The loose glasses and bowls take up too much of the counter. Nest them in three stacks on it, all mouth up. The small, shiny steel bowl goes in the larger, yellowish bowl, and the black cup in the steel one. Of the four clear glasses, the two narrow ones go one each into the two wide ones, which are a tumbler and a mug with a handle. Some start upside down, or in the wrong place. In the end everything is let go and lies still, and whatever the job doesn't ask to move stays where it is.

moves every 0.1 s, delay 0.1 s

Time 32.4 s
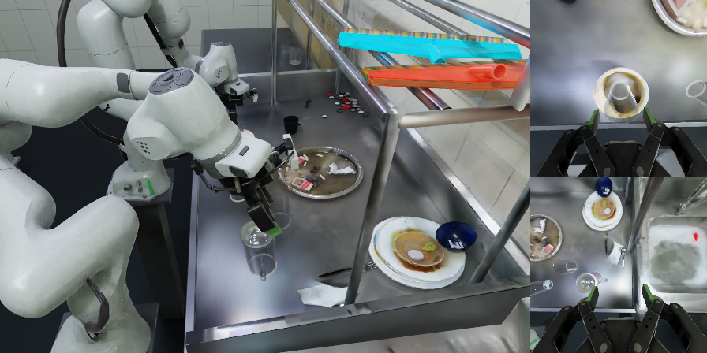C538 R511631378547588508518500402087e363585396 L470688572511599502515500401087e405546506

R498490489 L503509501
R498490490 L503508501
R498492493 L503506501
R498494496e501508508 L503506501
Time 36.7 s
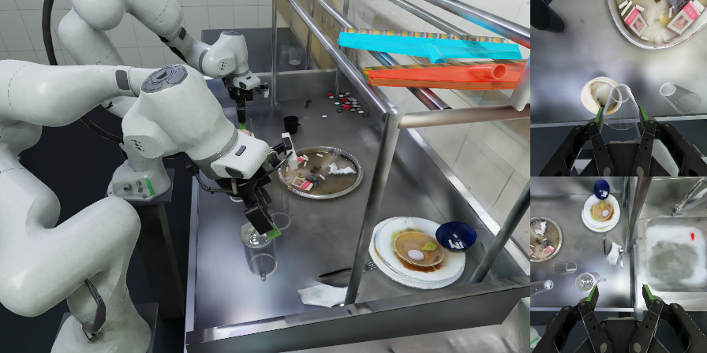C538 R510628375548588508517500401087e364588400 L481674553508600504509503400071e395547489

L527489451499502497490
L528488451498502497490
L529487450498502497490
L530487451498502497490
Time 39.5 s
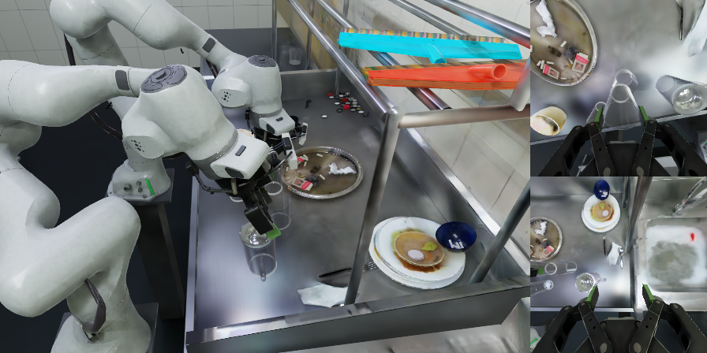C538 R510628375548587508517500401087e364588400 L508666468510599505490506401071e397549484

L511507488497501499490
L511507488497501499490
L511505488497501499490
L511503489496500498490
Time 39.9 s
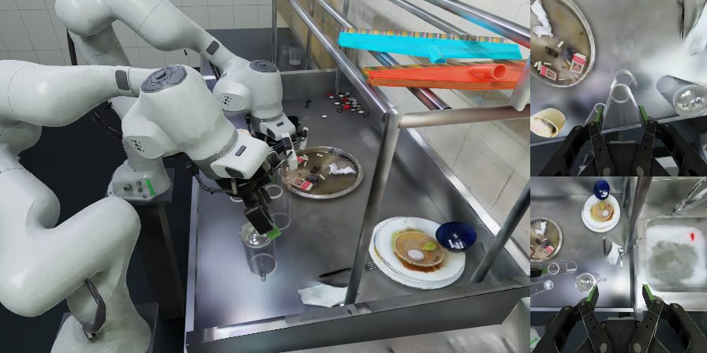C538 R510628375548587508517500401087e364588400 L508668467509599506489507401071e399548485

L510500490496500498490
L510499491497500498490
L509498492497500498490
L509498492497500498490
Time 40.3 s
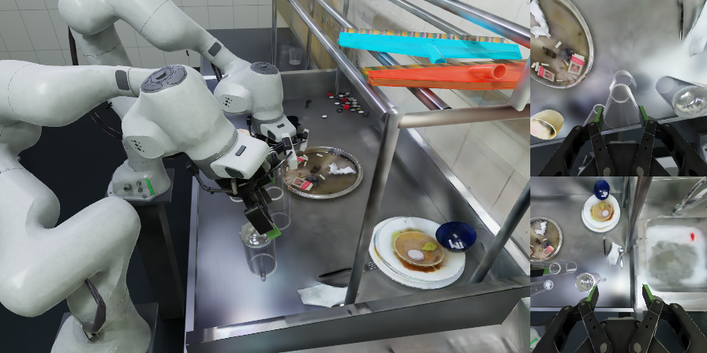C538 R510628375548587508517500401087e364588400 L509669467510599505489506401071e401548486

L507499493
L505500494
L502500496
L501500498
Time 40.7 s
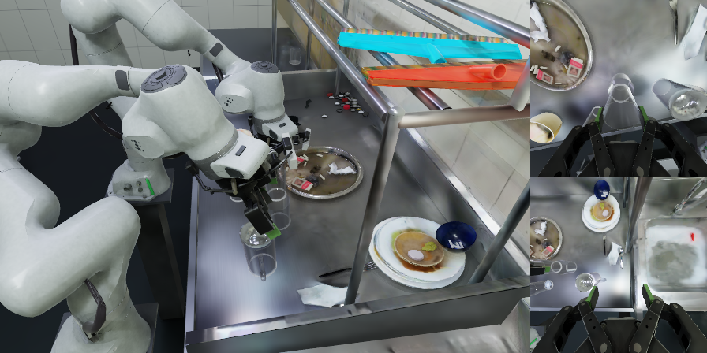C538 R510628375548587508517500401087e364588400 L511669465511599503489504401071e402548487

hold
hold
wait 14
L499508501
L500516501
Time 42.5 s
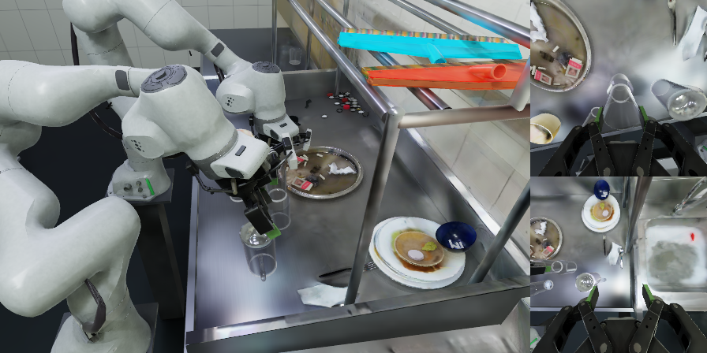C538 R510628375548587508517500401087e364588400 L511669465511599502489503401071e403548488

L501524500500500501490
L501531498
L503535496497500503490
L504537494496500503490
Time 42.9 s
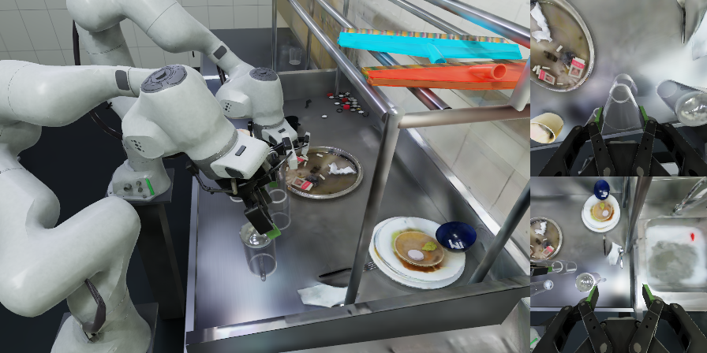C538 R510628375548587508517500401087e364588400 L511673467512599507489508401071e406548490

L505537493495500503490
L504536491494500503490
L503526490493500503490
L504523491493500503490
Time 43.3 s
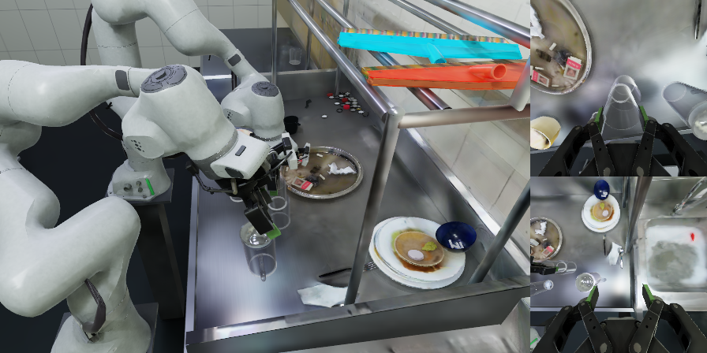C538 R510628375548587508517500401087e364588400 L512683467511599508489509401071e417549499

L505519492495500502490
L505517492496500501490
L504514490496500501490
L503513489496500502490
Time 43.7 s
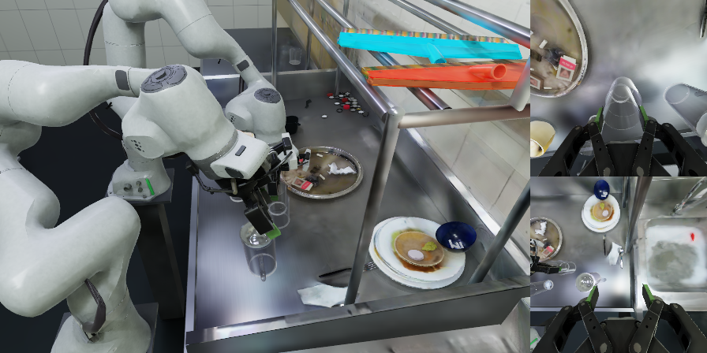C538 R510628375548587508517500401087e364588400 L512688468511599506489507401071e423551505

L503512490497500502490
L503512490497500501490
L503513490497500501490
L503514490496500501490
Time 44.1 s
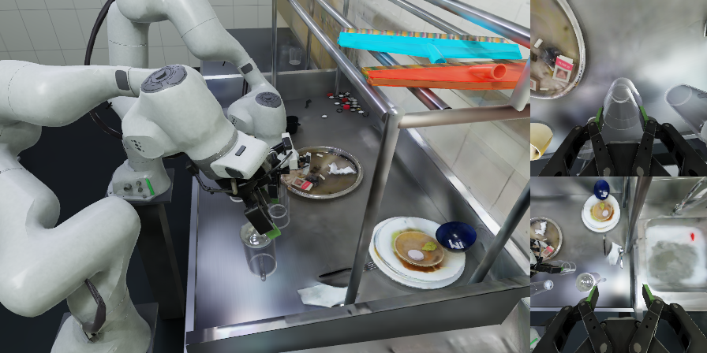C538 R510628375548587508517500401087e364588400 L513690468510599506489507401071e427552507

L502512491496500502490
L502509491496500502490
L502506491497500501490
L503504491
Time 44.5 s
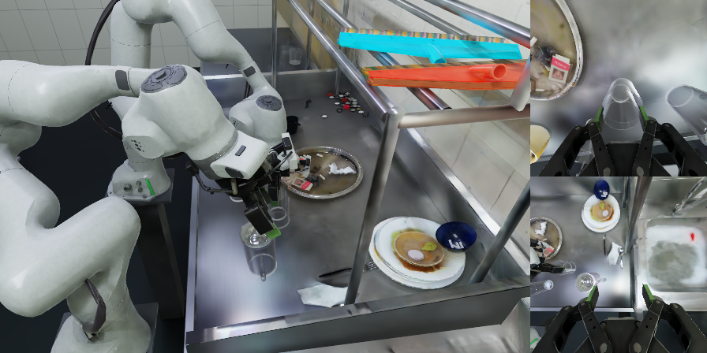C538 R510628375548587508517500401087e364588400 L513693468510599505489506401071e429553508

L502503491
L502503492
L501503495
L501502498
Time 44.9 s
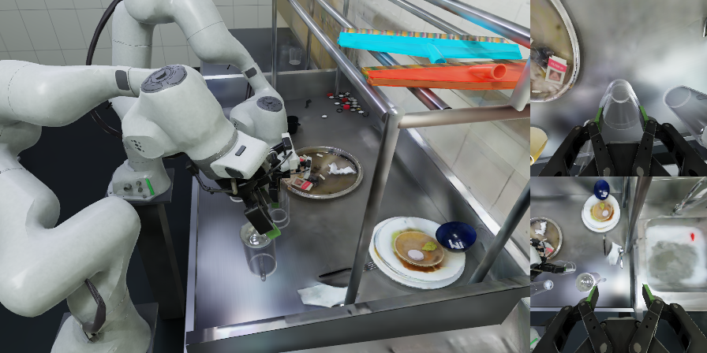C538 R510628375548587508517500401087e364588400 L513693466510599504489505401071e430554509

hold
hold
hold
hold
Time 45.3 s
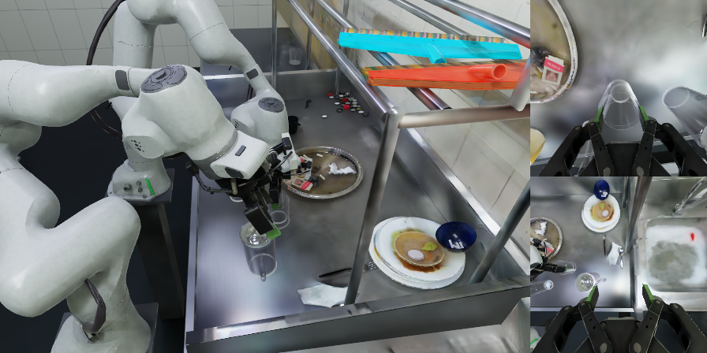C538 R510628375548587508517500401087e364588400 L513694465509600503489504401071e431554510

hold
L500499500500500500517
L500499500500500500517
L500499500500500500517
L499499501500500500514
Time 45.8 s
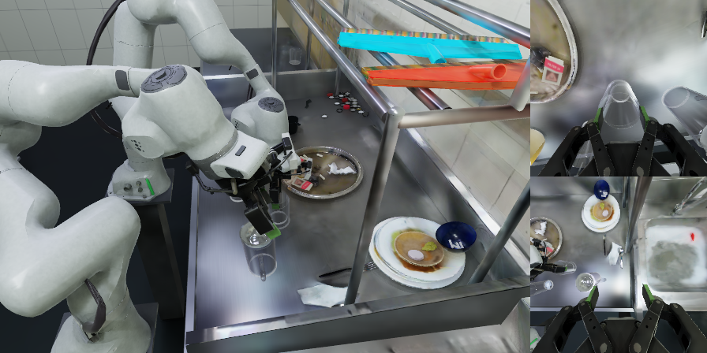C538 R510628375548587508517500401087e364588400 L514694465509600502489503401080e431554510

L497500501
L496501501
L496501501
L496501501
L496501502
L497501502
L497500502
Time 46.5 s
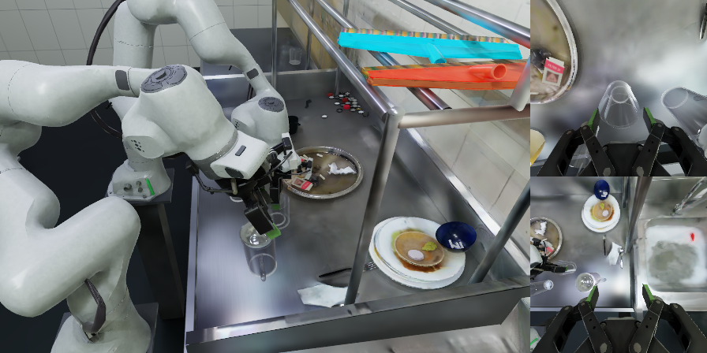C538 R510628375548587508517500401087e364588400 L514694465509600502489503401087e431554510

L497488502
L497475501
L495457502499503501460
L494445505499504500460
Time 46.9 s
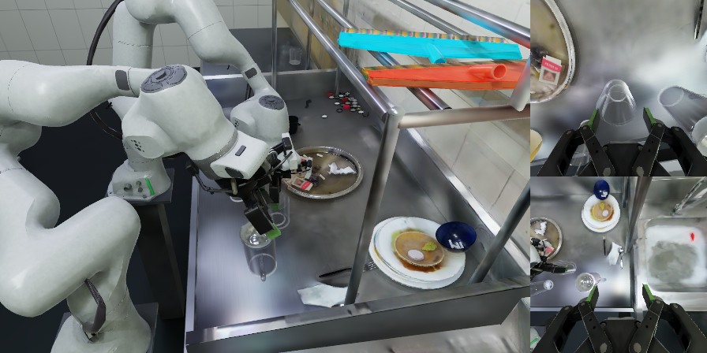C538 R510628375548587508517500401087e364588400 L513691463508600499490500401087e429553508

L495453510501505499460
L491465500499507499460
L487476484496509500476
L489485478493509501482
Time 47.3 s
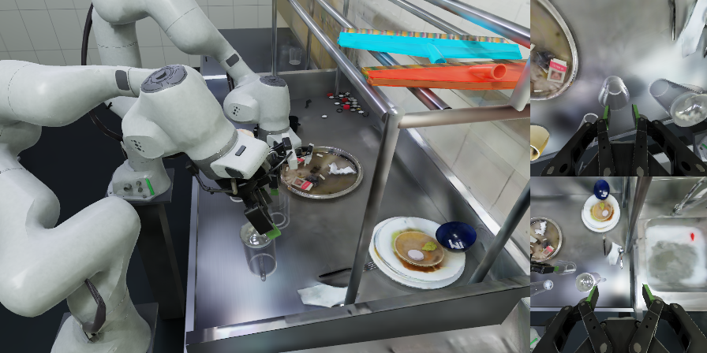C538 R510628375548587508517500401087e364588400 L511679462507600494485495401040e415549498

L489490468491510502500
L489494461489510502500
L489496458488510503500
L490496457488510503500
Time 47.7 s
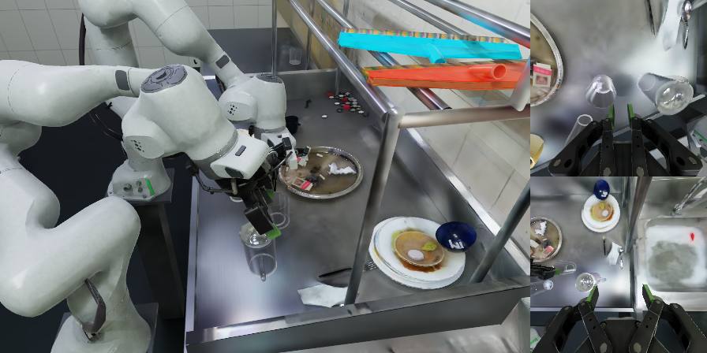C538 R510628375548587508517500401087e364588400 L508677453505599486476488404029e411548493

L491497459488509503500
L493497461488508504500
L496497465489507504500
L499497468490506503500
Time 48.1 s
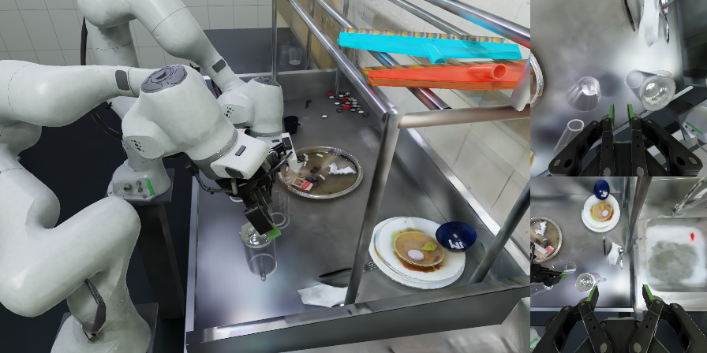C538 R510628375548587508517500401087e364588400 L504677444502598479468481407029e411548493

L500496471490505503500
L501496473491504503500
L501496475491503502500
L501496476492503502500
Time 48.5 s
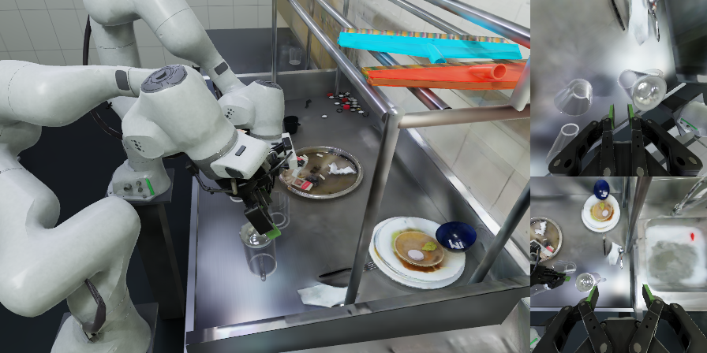C538 R510628375548587508517500401087e364588400 L503677440499597475465476409029e414549495

L501495477492503502500
L501495477492503501500
L502495479493503501500
L503495482494502501500
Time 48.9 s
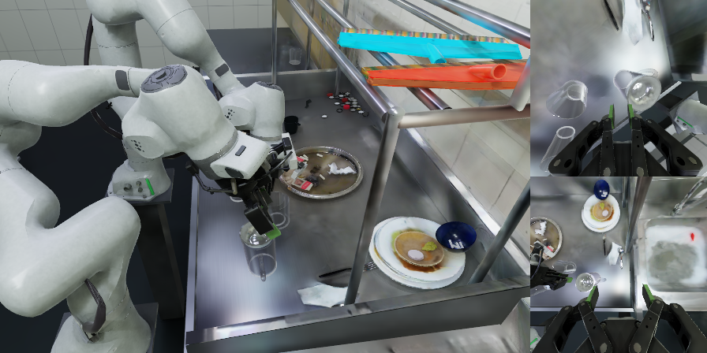C538 R510628375548587508517500401087e364588400 L502677437498596473464474411029e415549496

L504495484494502501500
L505495486494501501500
L505496487494501501500
L505496487495501501500
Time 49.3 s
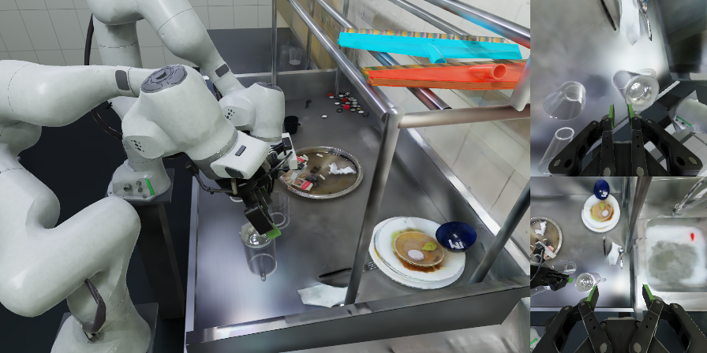C538 R510628375548587508517500401087e364588400 L502677436497596471463472411029e416549496

L504496489495501501500
L503498492497501500500
L502499496
hold
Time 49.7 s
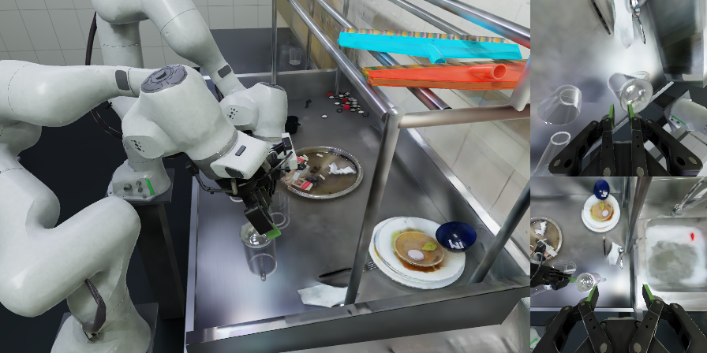C538 R510628375548587508517500401087e364588400 L503676433496594467462468413029e418549498

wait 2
L500500502
L500500502
L500500503
L500500503
L500500503
L500500503
L499500502
L499500502
L499500502
L499500502
L499500502
L499500502
L499500502
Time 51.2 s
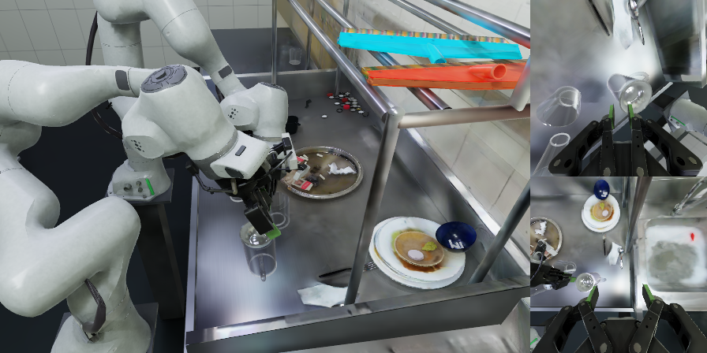C538 R510628375548587508517500401087e364588400 L503676432497594467462468413029e418549498

L499501502
hold
hold
hold
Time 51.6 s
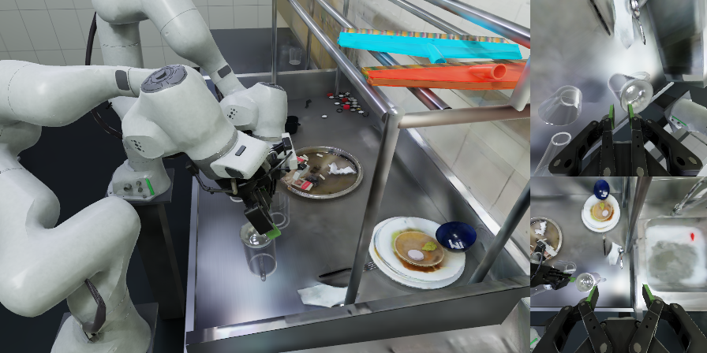C538 R510628375548587508517500401087e364588400 L503676433497595468462469413029e418549498

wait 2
L499504496499500503500
L498509492499500506500
L497514490499499506500
L497517488498499506500
L499517486496499505500
L502514487496499504500
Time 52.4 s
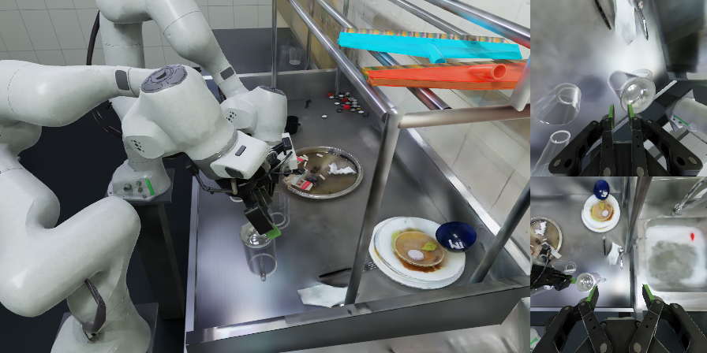C538 R510628375548587508517500401087e364588400 L501679432494595470463470412029e420550499

L503513488496499503500
L504512489497499503500
L504512489497499502500
L504512488497499502500
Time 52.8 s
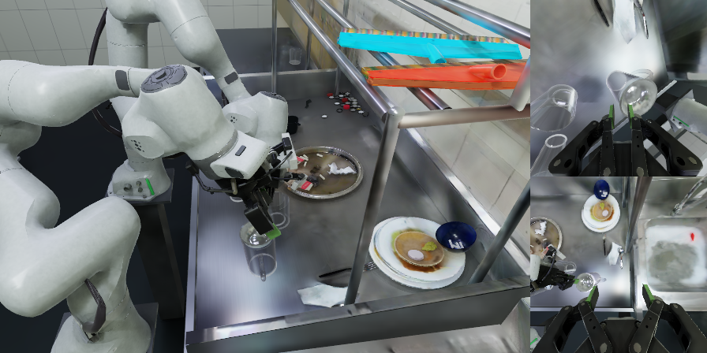C538 R510628375548587508517500401087e364588400 L501682431493595469463469413029e425551501

L504511488497499502500
L503509490498499502500
L503506491498499502500
L504504492498499502500
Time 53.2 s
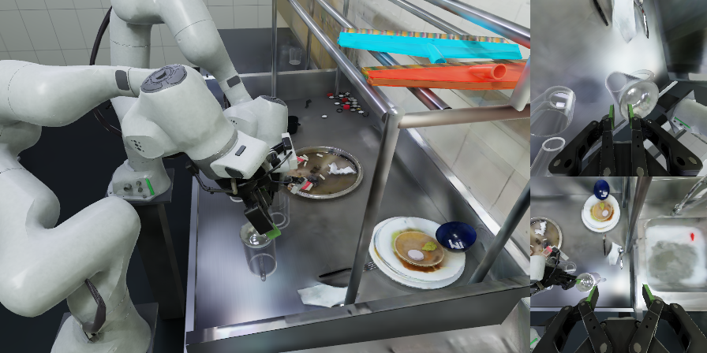C538 R510628375548587508517500401087e364588400 L500684430493595469463468413029e427552502

L505503493498499502500
L505503493498499502500
L504503493498499502500
L502503494498499502500
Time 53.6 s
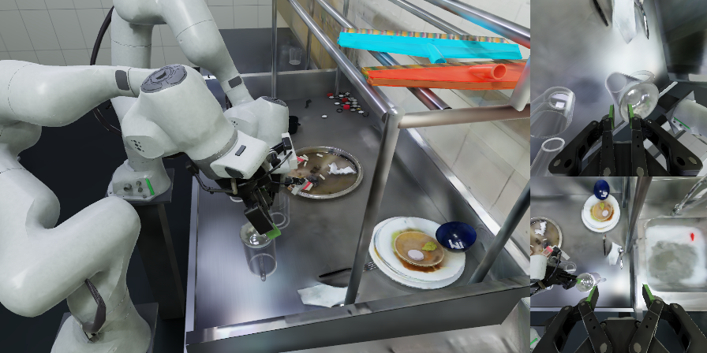C538 R510628375548587508517500401087e364588400 L501685430493595468463468413029e429553503

L501502496
hold
hold
L500498501
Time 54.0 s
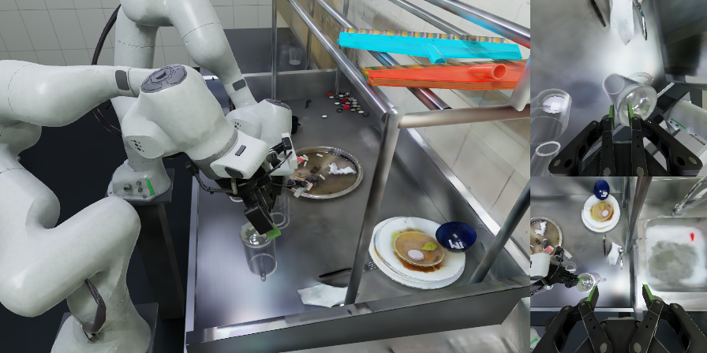C538 R510628375548587508517500401087e364588400 L502686428491594466465465413029e432554505

L500498502
L499498502
L499498502
L499499502
L499499502
L499499502
L499499503
L499499503
L499499503
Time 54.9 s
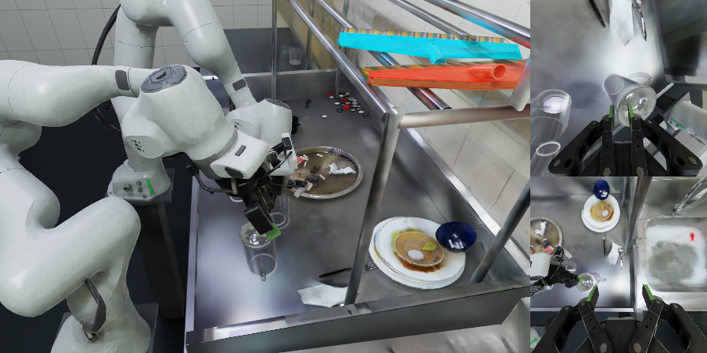C538 R510628375548587508517500401087e364588400 L502685428491594466465465413029e432554505

L498500503
L498501502
L497502501
L498501501
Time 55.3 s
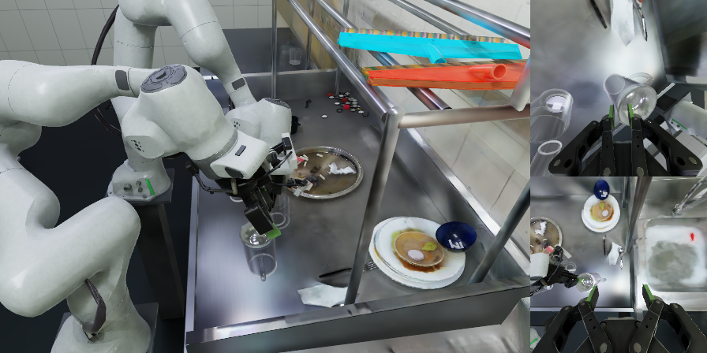C538 R510628375548587508517500401087e364588400 L502685428492594467464466413029e431554504

hold
hold
hold
hold
L500500500499500500470
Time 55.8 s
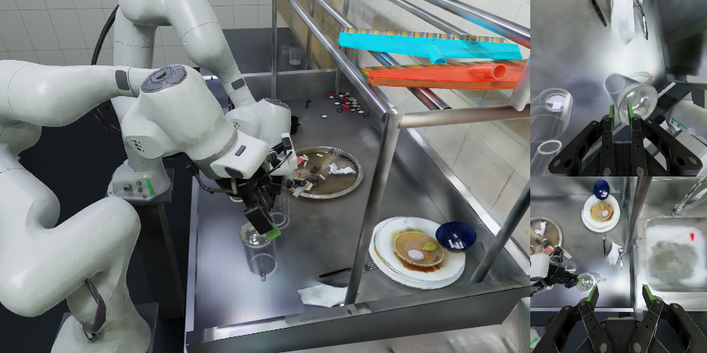C538 R510628375548587508517500401087e364588400 L501685428492594467464466413029e431554504

L500499500499500500470
L500499500499500500471
L500500500499500500487
L500500500499500500493
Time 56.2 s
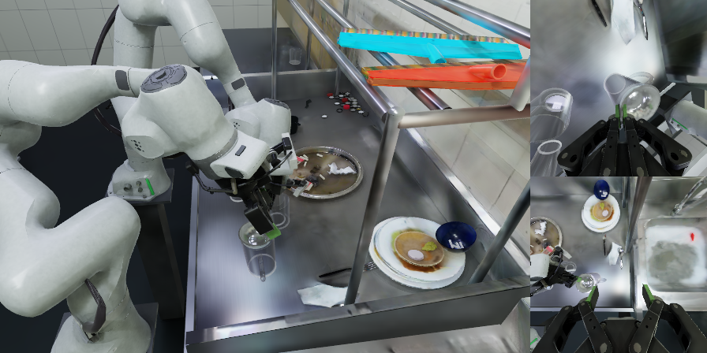C538 R510628375548587508517500401087e364588400 L501685428492594467464466413007e431554504

L500499500499500500493
L501499500499500500493
hold
hold
